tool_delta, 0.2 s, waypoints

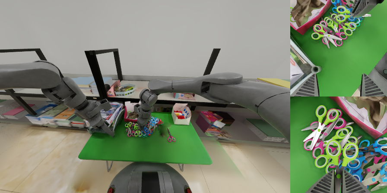R -28 568 418, -13 98 13, 71 0 70, 12. L -229 458 329, 21 96 18, 64 0 -77, 82. Base. Camera 658, 0 54 84, 100 0 0

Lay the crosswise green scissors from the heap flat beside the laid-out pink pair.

R500506479500503500488 L500500500500499500501 B500500499
